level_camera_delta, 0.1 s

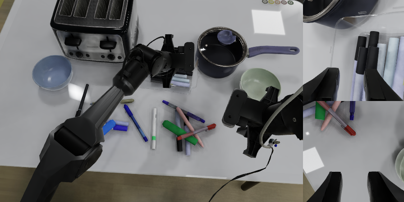R 228 509 177, -4 97 24, 41 -20 89, 26. L 79 608 421, 42 76 50, -4 56 -83, 25. Camera 692, 0 91 42, 100 0 0

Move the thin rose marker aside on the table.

R500500500500500500501 L469470476489490496501
